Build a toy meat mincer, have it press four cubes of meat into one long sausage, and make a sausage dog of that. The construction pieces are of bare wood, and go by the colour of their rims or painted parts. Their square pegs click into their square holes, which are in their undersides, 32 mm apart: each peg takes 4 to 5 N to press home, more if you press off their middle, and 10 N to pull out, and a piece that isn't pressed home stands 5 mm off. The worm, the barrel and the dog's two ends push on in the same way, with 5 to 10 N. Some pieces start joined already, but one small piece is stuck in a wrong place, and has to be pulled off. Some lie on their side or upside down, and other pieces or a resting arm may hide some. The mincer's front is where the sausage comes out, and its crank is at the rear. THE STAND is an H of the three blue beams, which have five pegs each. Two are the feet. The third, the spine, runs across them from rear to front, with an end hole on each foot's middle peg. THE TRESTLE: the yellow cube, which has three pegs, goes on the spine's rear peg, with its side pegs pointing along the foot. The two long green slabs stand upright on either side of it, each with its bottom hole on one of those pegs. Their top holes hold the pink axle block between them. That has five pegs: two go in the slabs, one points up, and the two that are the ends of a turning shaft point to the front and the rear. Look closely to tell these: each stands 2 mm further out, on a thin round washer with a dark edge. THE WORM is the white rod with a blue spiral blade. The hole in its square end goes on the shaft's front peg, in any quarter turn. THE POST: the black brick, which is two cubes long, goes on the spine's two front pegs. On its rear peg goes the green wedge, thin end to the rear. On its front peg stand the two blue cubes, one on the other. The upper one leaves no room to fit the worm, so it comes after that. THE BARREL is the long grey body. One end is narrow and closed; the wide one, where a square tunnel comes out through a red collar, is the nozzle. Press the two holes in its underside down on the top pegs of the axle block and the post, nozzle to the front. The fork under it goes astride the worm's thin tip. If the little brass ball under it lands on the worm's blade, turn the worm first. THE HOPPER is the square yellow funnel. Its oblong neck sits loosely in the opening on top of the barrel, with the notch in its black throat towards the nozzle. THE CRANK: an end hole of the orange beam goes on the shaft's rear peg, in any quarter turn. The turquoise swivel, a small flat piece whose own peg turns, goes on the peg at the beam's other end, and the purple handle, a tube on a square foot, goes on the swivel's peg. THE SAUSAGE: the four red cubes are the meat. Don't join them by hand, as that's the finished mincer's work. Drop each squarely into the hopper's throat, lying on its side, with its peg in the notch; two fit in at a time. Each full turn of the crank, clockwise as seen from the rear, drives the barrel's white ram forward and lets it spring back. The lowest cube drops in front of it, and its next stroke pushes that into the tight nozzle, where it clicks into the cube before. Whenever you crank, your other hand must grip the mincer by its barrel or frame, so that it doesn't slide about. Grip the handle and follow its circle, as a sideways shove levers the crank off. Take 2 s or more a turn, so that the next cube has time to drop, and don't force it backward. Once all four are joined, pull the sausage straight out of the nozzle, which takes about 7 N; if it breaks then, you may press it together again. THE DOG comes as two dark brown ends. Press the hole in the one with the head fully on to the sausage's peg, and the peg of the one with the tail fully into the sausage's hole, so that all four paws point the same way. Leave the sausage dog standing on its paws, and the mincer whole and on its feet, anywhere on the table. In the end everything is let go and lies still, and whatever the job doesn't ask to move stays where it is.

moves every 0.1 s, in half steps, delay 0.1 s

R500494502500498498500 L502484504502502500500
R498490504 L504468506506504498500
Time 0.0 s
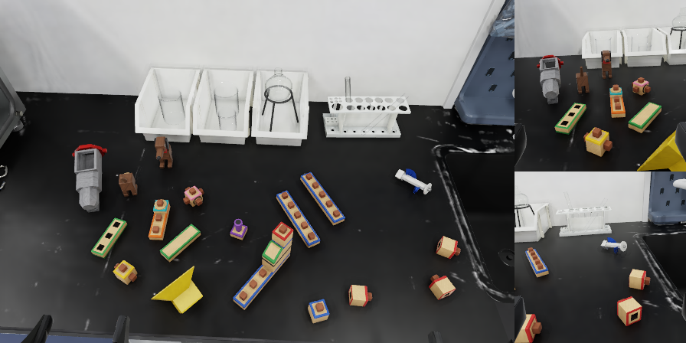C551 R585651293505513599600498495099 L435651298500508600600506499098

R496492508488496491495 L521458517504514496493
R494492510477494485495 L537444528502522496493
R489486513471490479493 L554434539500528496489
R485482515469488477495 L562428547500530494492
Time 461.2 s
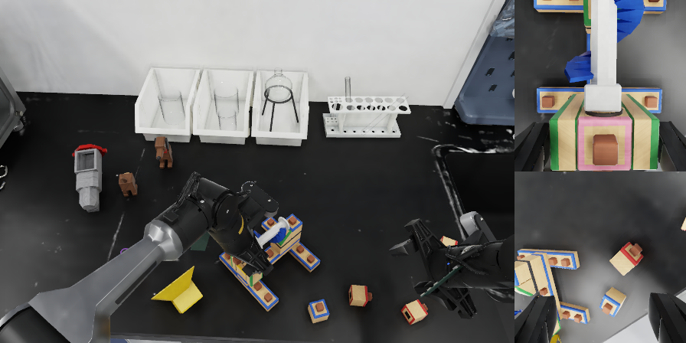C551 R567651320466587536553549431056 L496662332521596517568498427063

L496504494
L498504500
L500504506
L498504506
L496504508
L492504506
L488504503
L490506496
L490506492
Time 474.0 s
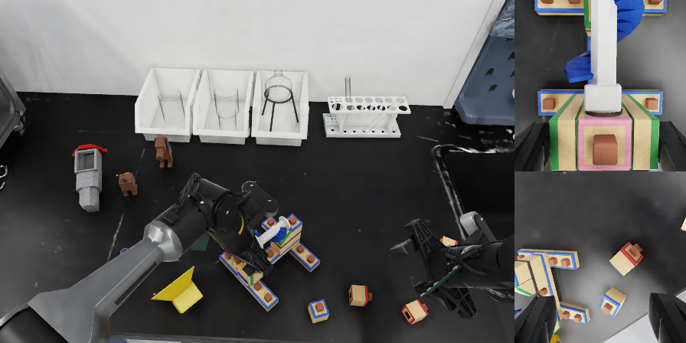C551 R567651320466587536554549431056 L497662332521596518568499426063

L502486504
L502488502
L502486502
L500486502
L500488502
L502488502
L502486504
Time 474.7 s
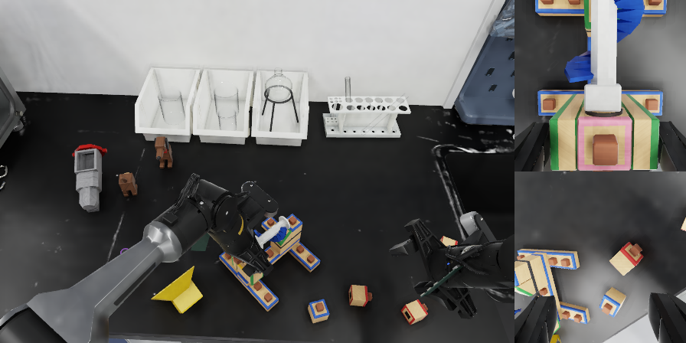C551 R567651320466587536554549431056 L496662332522596518568499426063

L502486504
L502488502502500498490
L500492502
L498492500
L496494500502500500490
L496494498
L496492498
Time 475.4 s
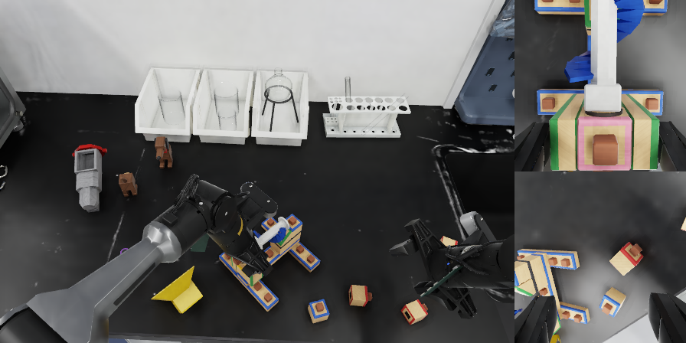C551 R567651320466587536554549431056 L496662332522596518568498427063

L498492496
L502490496502498500490
L504490498
L506490498500500500490
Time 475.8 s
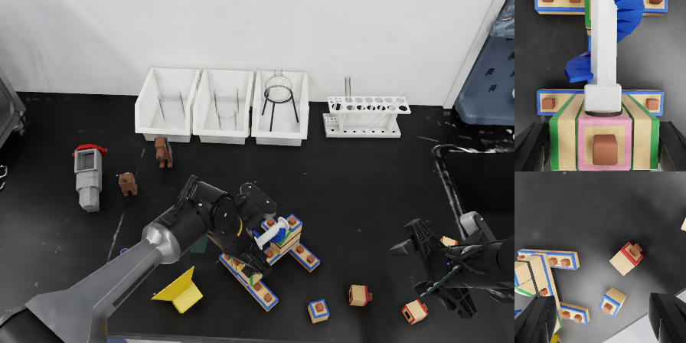C551 R567651320466587536554549431056 L496662332522596518569498427063

L504490502
L504490504502504500490
L504490506
L502490508
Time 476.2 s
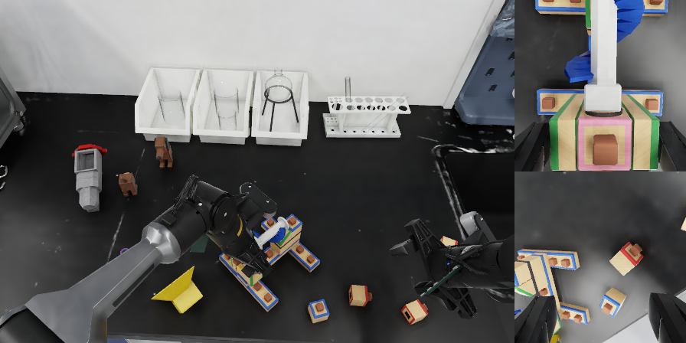C551 R567651320466587536554549431056 L496662332522596518568498427063

L502492508
L500492506502500500490
L498492506502498500490
L496492504
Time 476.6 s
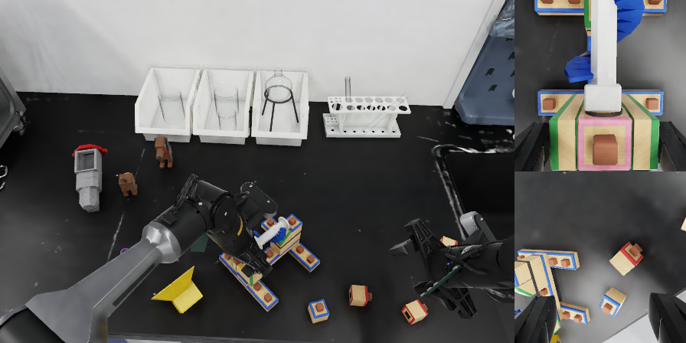C551 R567651320466587536554549431056 L496662332522596518567499426063

L498492502
L498494500
L498494500
L500494502
L500494502
L500494502
L500494502
L500494502
L500492502
L500494502
L500494502
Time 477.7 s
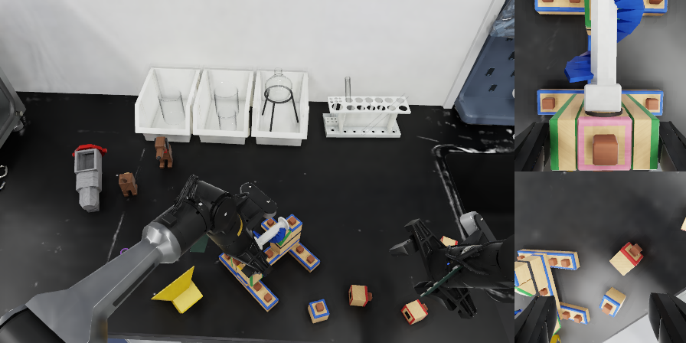C551 R567651320466587536554549431056 L496662332522596518568498427063

L500494502
L500494502
L500494502
L500494502
L500494502
L500494502
L498494500500502502490
L498496498
L500496502
L502498508
L498498508
L496502504498500502490
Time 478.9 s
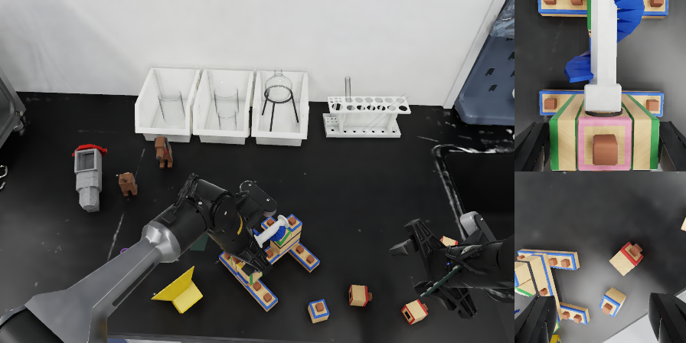C551 R567651320466587536554549431056 L496661333522596519568499427063

L492506498
L490506494
L492506490
L493508486498504502490
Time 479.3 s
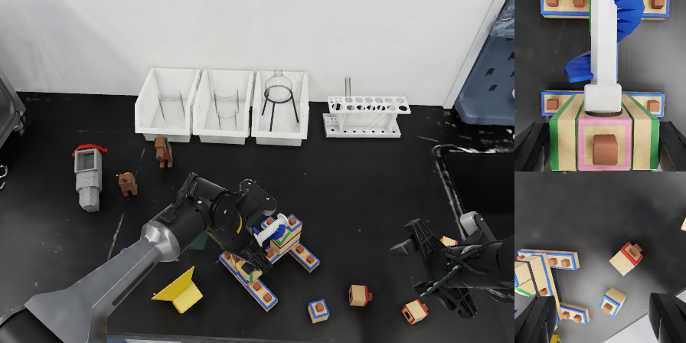C551 R567651320466587536554549431056 L496661333521596519568499427063

L497506486
L503504488
L508502494
L512502495
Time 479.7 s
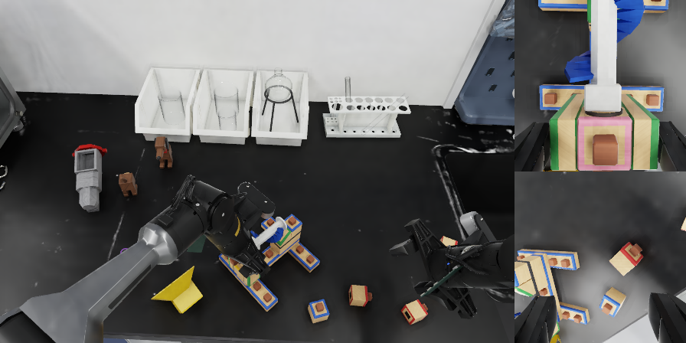C551 R567651320466587536554549431056 L495661331521596518568499427063

L512504501500500500490
L510502506500498500490
L506502510
L505504512
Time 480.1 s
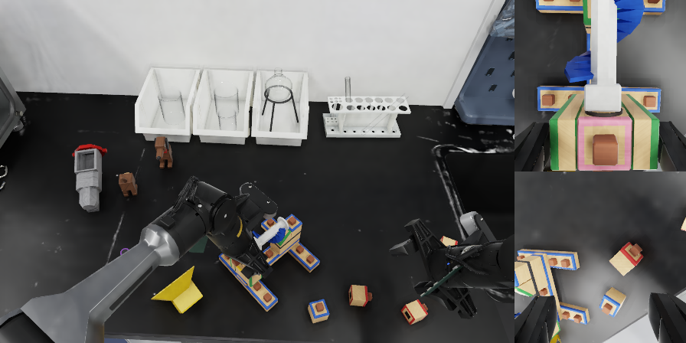C551 R567651320466587536554549431056 L496661331521596519569500427063

L500508510498502502490
L496510508
L494510502498504502490
L492510500498506502490
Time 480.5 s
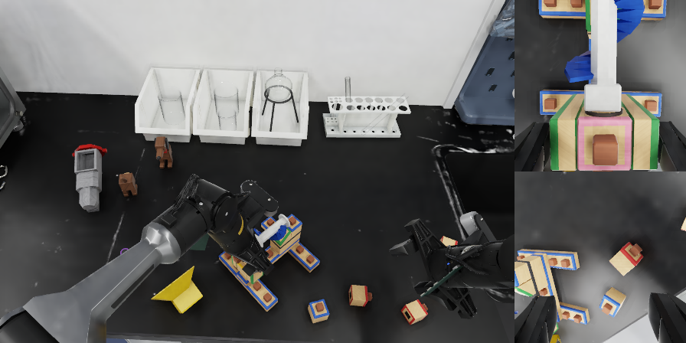C551 R567651320466587536554549431056 L496660332521596520568500427063

L492510496496504502490
L494510492496500500490
L498510490
L501508488496498500490
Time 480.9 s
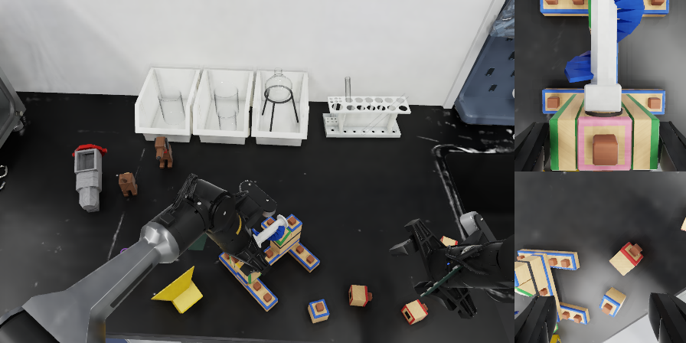C551 R567651320466587536554549431056 L495661332521596519568500426063

L506502492
L508502496
L508502498498502500490
L510502500
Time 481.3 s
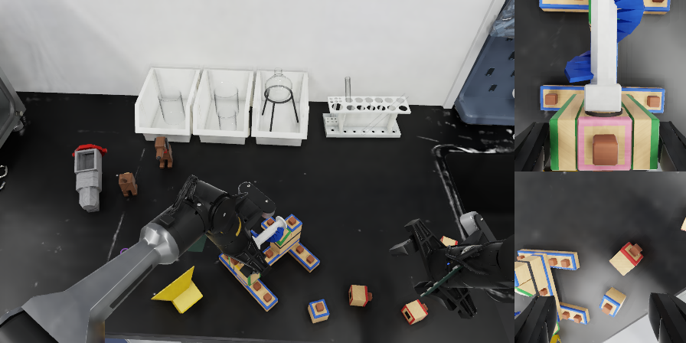C551 R567651320466587536554549431056 L495661332521596519569500427063

L508502502500504500490
L506502502
L504506502
L502506504
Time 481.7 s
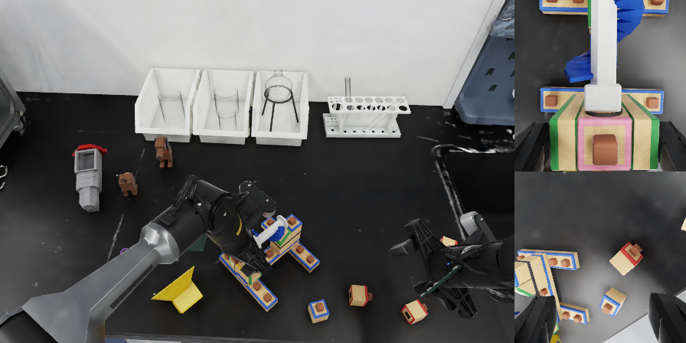C551 R567651320466587536554549431056 L496661332521596519568500427063

L502506500
L502506498
L502506498
L502506500
L502508498
L502508498
L502508500
L502506500
L502506498
L502508498
L502508498
L502506500
L502508500
L502508498
L502506498
L502508500
L502508500496502500490
L504508500
L504508500
L506512500496504502490
L506516500496504502490
L504518500
L502516498
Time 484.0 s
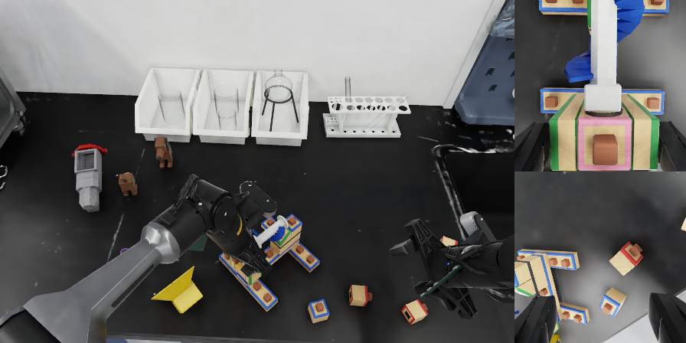C551 R567651320466587536554549431056 L496662332521596519568500427063

L502514498
L502514500
L502514498
L502514498
L504514498
L502514498
L502514500
L502514500
L502514498
L504514498
L504514498
L502514500
L502514500
L502510498
L504506498
L504502498
L504496498
L506496496
L508498496
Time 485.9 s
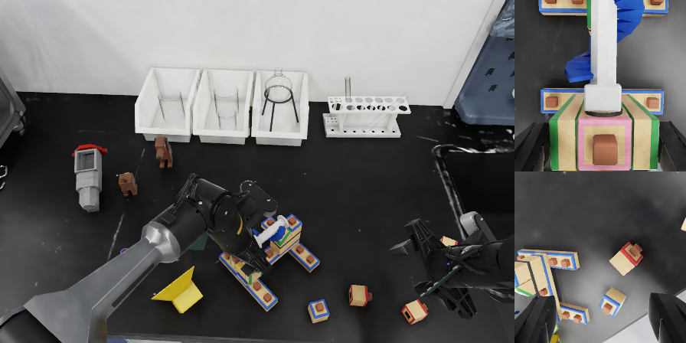C551 R567651320466587536554549431056 L496660332521596519568500427063

L506508496
L506514496
L504516498
L502520498
L502522500
L502522500
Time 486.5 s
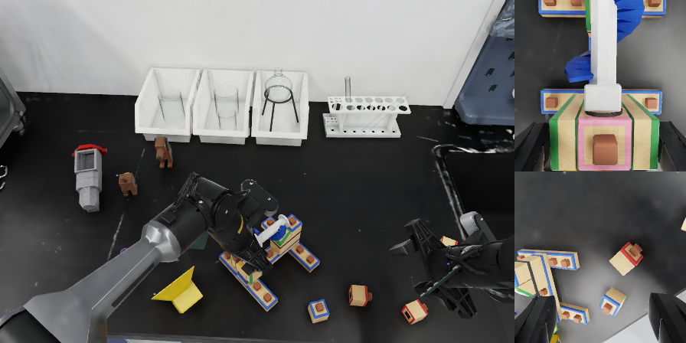C551 R567651320466587536554549431056 L496660332521596519568500426063

L502520500
L502518498
L502518498
L502514498
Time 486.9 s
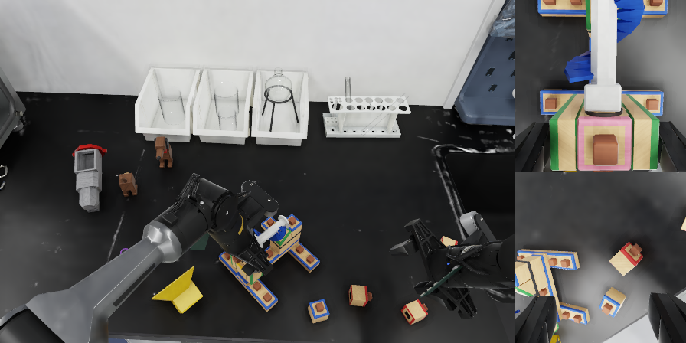C551 R567651320466587536554549431056 L496662332520596519568500426063

L502510498
L502510498
L502510498
L502510498
L500510498
L502510498
L502508498
L502508498
L500508498
L500508498
L500508498
L502508498
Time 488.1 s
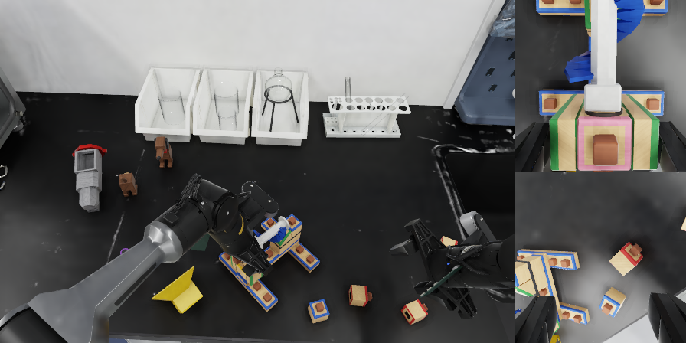C551 R567651320466587536554549431056 L496662332521596518567500426063

L502508498
L500506498
L500506498
L500508498
L500510498
L500512496
L500512494496502500490
L500508490
L502506492496500500490
L506504494
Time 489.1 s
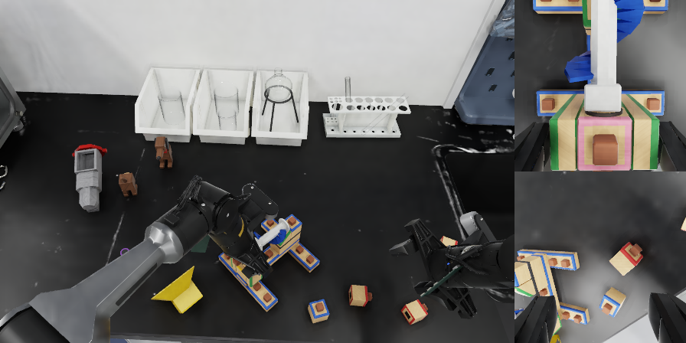C551 R567651320466587536554549431056 L496663332521596518567499426063

L504504498
L504502500
L504502502
L502502504498502500490
L498502502
L498502502
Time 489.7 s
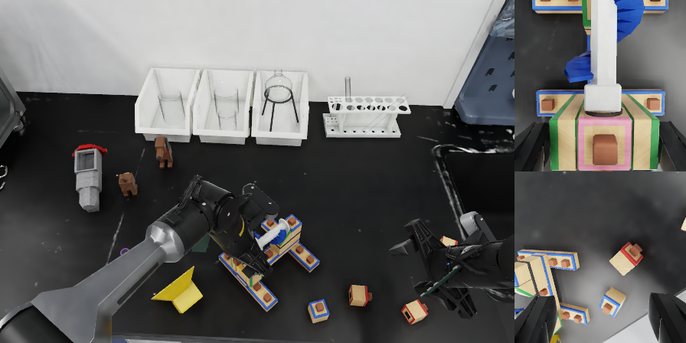C551 R567651320466587536554549431056 L496663332520596517566499425063

L498502500
L496502498498498500490
L496502496
L498504492498496500490
L500504492
L500502492
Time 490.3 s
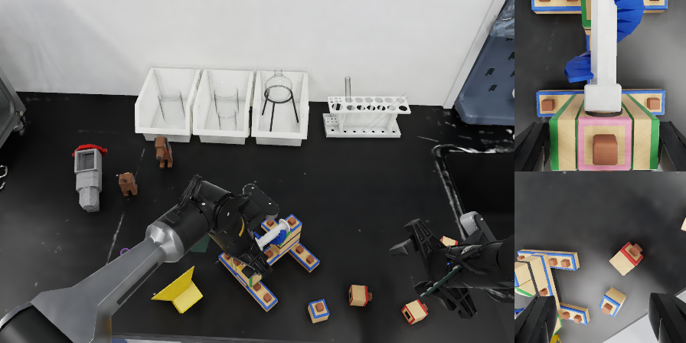C551 R567651320466587536554549431056 L496663332521596517567499425063

L500504494
L500504496498500500490
L500504496
L500504496
L500504496
L500504496
L500504496
L500504496
L500504496
L500504496
L500502496
L500502496
L500502496
L500502496
L498502496
L498506494496500502490
L496508494
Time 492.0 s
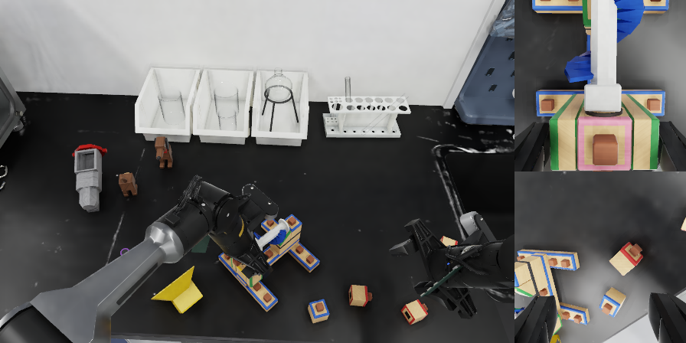C551 R567651320466587536554549431056 L496664332521596517567499426063

L494514490494500504490
L491522488492500504490
L489528484490500506490
L487532483488500509490
L485536479486500509490
L485538477486500511490
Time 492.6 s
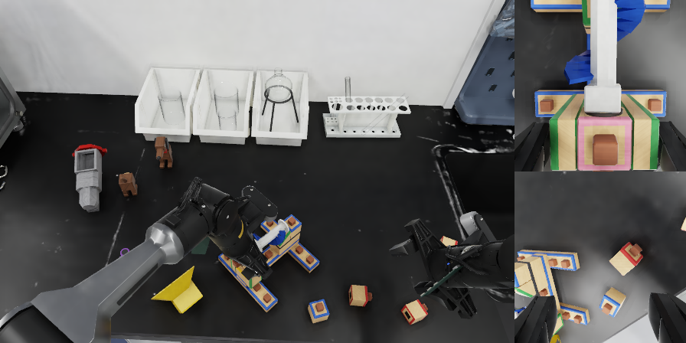C551 R567651320466587536554549431056 L496665332521596517567499426063

L483544475485500513490
L481550473483500513490
L479556469481500515490
L476562467479500517490
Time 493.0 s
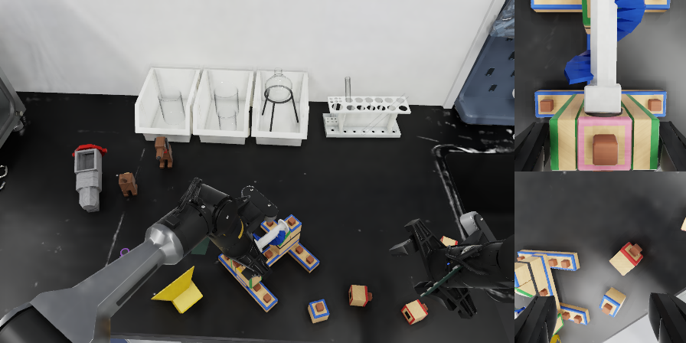C551 R567651320466587536554549431056 L496665332521596518567499426063

L476564467477500517490
L476566465475500519490
L474564467475500517490
L475564469475500517490
L475564469477500515490
L473564469477500513490
L472564467479500513490
L474564465481500513490
L476564463481500515490
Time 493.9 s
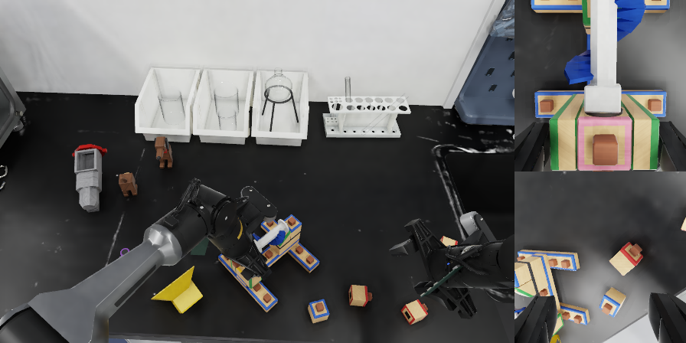C551 R567651320466587536554549431056 L496665332522596518567499426063

L478564465481500517490
L478564465479500521490
L478564467479500523490
L478564467477500523490
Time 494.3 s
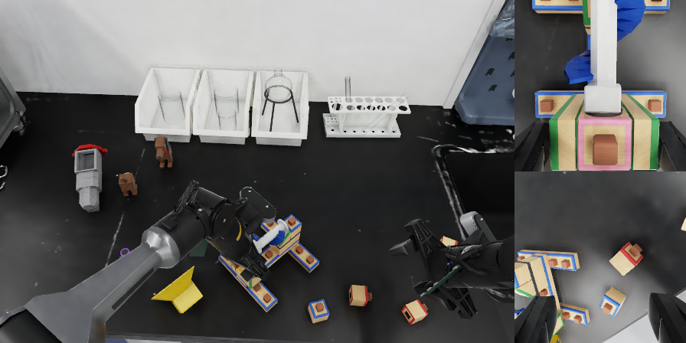C551 R567651320466587536554549431056 L496665332521596520567500426063

L479564469475500521490
L479564471473500519490
L477564471473500519490
L477562469475500517490
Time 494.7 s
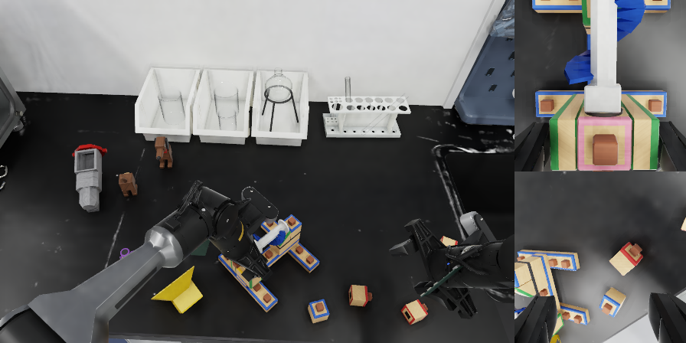C551 R567651320466587536554549431056 L496665332520596519567500426063

L477562469479500515490
L479552475481500513490
L483544479484500511490
L487536483486500509490
L491526486490500506490
L494518490492500504490
L496508494496500500490
L498504496
L500500498498500500490
hold
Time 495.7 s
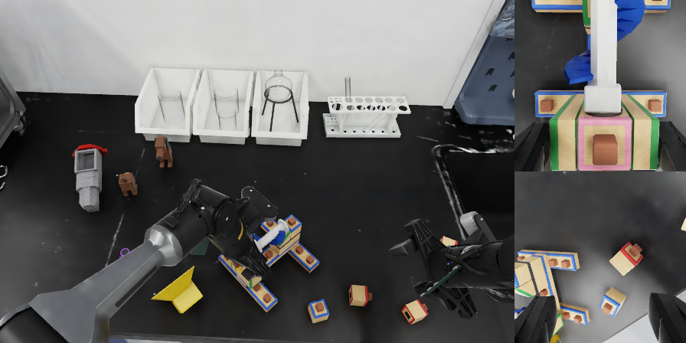C551 R567651320466587536554549431056 L496665332521596518567499426063

hold
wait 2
L500502498498500500526
L500502498498500500526
L500502498498498500521
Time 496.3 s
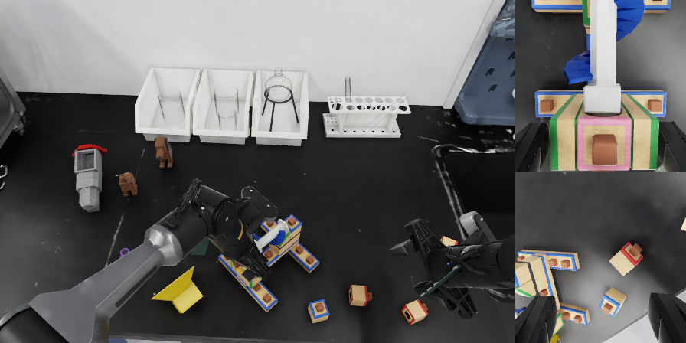C551 R567651320466587536554549431056 L496665332521596518567499426084

hold
L498498500
L496496500
L494480496
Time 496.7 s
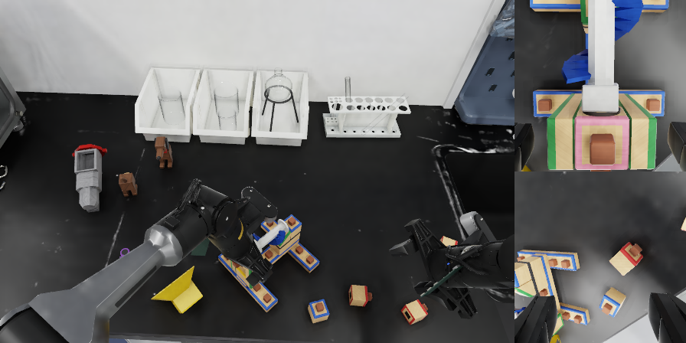C551 R567651320466587536554549431056 L496665331521596517567499426087

L490464496
L494440498504500498500
L498420500510502494500
L522410507517506487500
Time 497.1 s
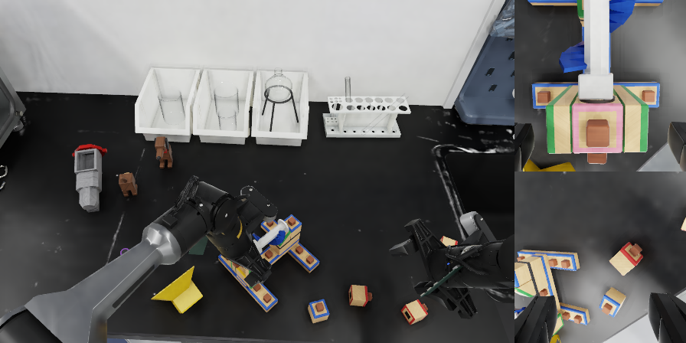C551 R567651320466587536554549431056 L496659330521596516567498426087

L543410514523512481500
L563422515527518477491
L578432508529524475491
L568444509525520479495
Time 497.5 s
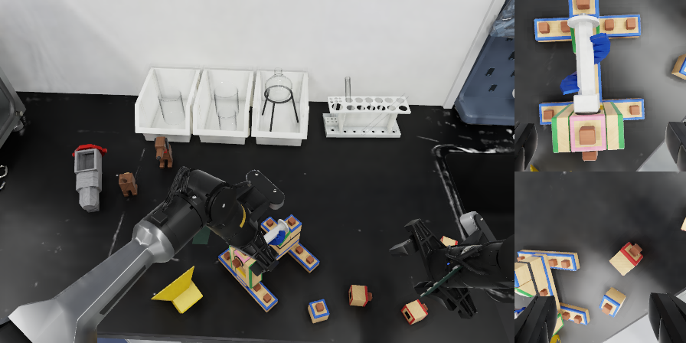C551 R567651320466587536554549431056 L503650331531592523561500420080

L574458498523522479490
L580468490523526477491
L570476491519522479500
L565496481517522483491
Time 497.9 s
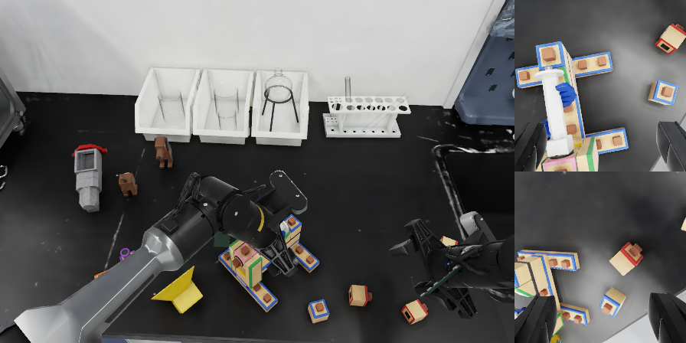C551 R567651320466587536554549431056 L514648329543587526548502413071

L563510473513522483491
L559512473513520485495
L549522472509518488500
L543536470508514492500
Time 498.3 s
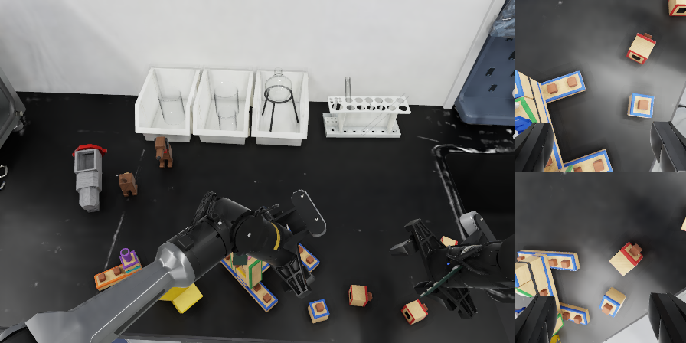C551 R567651320466587536554549431056 L522653323549584522537503407062

L538546466506514494500
L529554469504512496500
L521560473500508500500
L515558479498506500500
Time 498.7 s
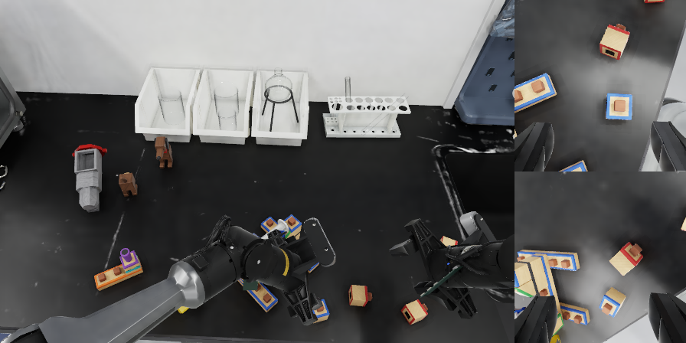C551 R567651320466587536554549431056 L525663315550585517529502404062

L513550483498504500500
L512540491
L512532495502502500500
L510524500
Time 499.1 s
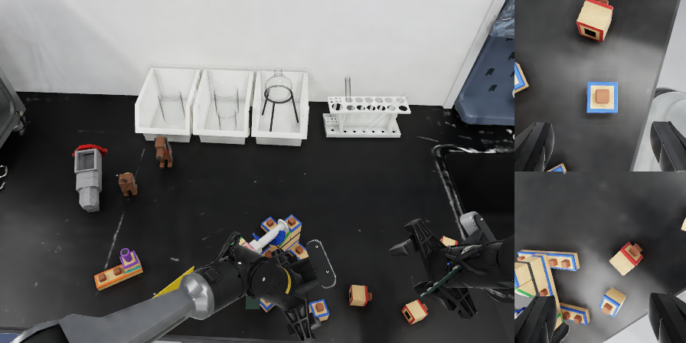C551 R567651320466587536554549431056 L525672312548586514527500404062

L510520500502500498500
L508516502
L508512504502500498500
L508510504
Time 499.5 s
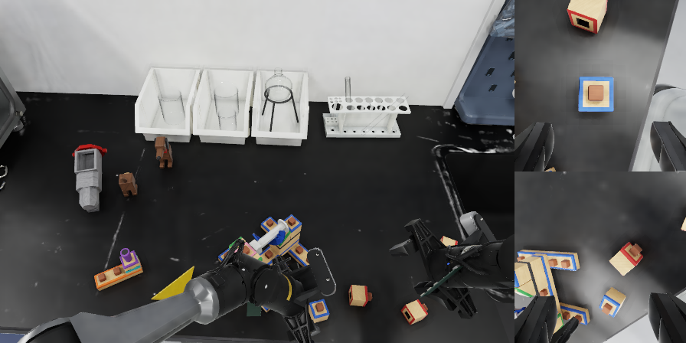C551 R567651320466587536554549431056 L525676311548587513526500403062

L510510504
L512512505502498498500
L512508505
L510502506
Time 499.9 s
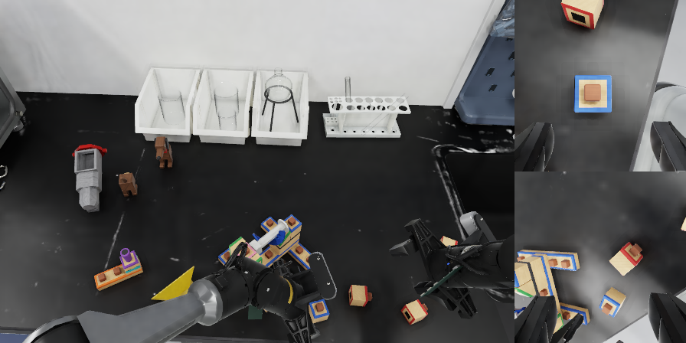C551 R567651320466587536554549431056 L526679310547588512525500403062

L508494508
L508492508
L508492508
L508494508
L508494508
L508492508
L506492508
L506494508
L508494508
L508492508
L508492508
L506494508
L508494510
L511494512
L515498515
L519500519
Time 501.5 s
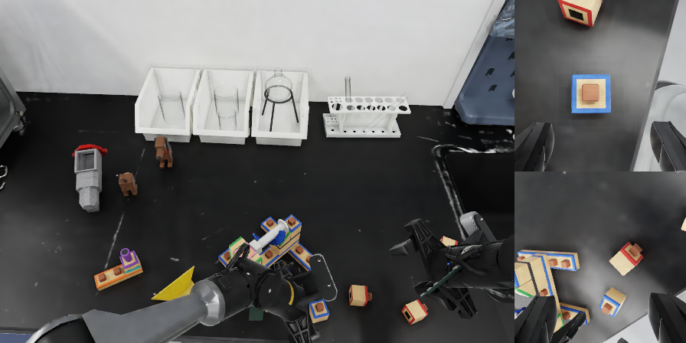C551 R567651320466587536554549431056 L526680310546588512525500403062

L525504521504498494500
L529506523504498492500
L531508521504498492500
L529506519506500494500
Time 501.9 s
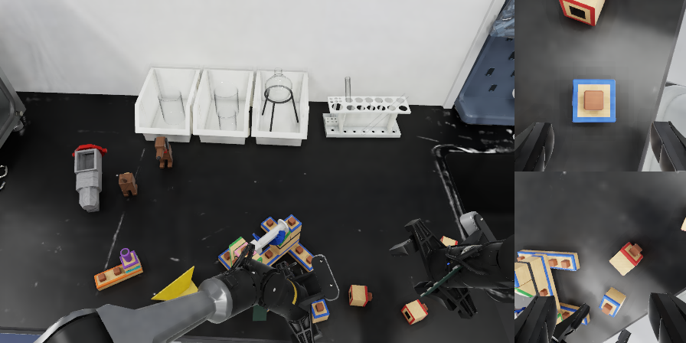C551 R567651320466587536554549431056 L528684312546588511526498403062

L525502517506500494500
L523494513506498494500
L521492513506498494500
L523494513506498494500
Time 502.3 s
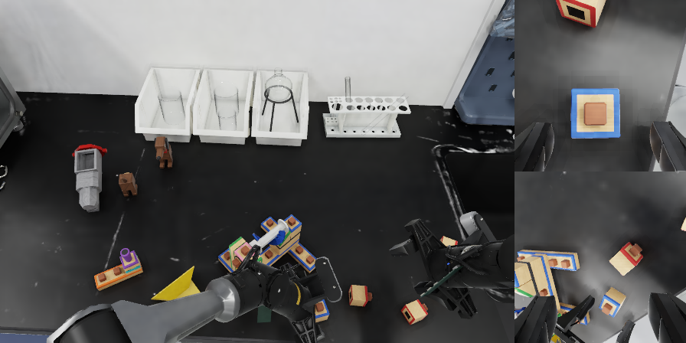C551 R567651320466587536554549431056 L530687312546588511525499403062

L523496515506498494500
L521494515504498494500
L519490513504498494500
L517486513506498492500
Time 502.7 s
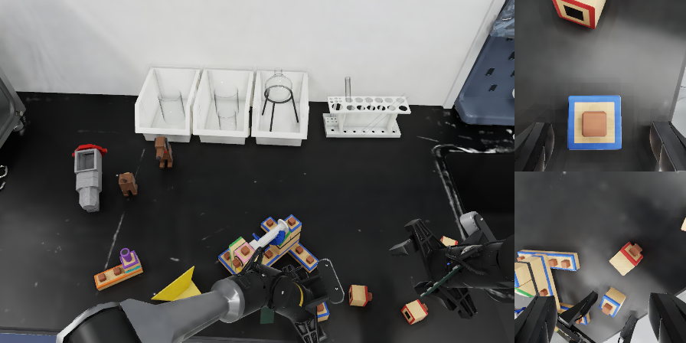C551 R567651320466587536554549431056 L531689312546588511525498403062

L515484513506498494500
L515482511506498494500
L512484509506500494500
L513484511506500494500
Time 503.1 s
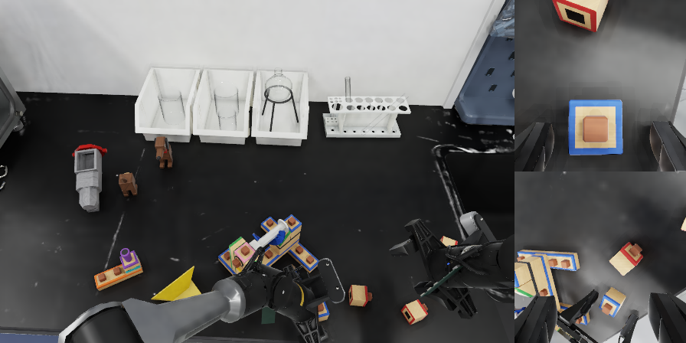C551 R567651320466587536554549431056 L531689312546588511526498403062

L513484511506500494500
L511484512504498496500
L511484512504498496500
L511484512504498494500
